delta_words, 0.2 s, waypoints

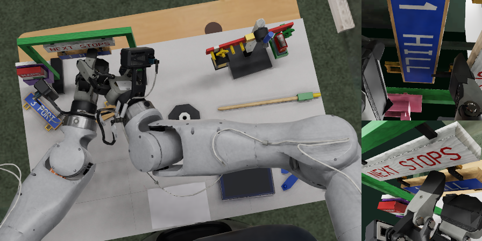R -171 937 297, -52 20 83, 70 66 28, 115. L -200 1001 322, 15 5 99, -3 -100 5, 48. Camera 1186, 0 99 17, 100 0 0

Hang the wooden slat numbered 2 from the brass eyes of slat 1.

R right 0 tipaway 0 L left 4 near 14 tipaway 0 open 1
